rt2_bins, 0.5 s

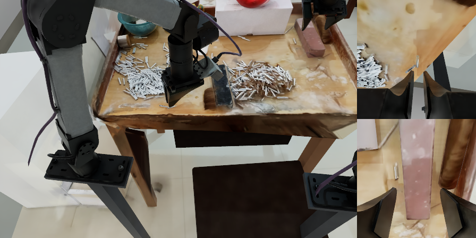R 547 -295 67, 46 5 -89, 9 -100 -1, 67. L 215 131 31, -2 2 -100, -88 -48 1, 14. Camera -253 2 559, 60 15 -79, 14 -99 -8

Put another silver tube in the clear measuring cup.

0 128 128 128 128 128 128 56 128 128 121 128 128 128 207
